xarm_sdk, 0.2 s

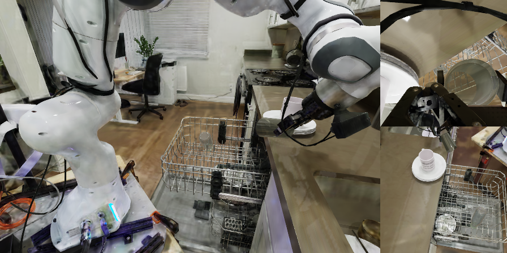R 530 -245 296, 6 55 -83, -99 12 0, 65. Camera -31 -491 580, 53 72 -45, 81 -59 0
arm.set_servo_cartesian([530.1, -245.1, 295.6, -180.0, 33.4, -96.6])
arm.set_gripper_position(623)

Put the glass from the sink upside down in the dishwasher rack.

arm.set_servo_cartesian([520.3, -202.3, 297.4, -180.2, 23.5, -97.7])
arm.set_gripper_position(240)
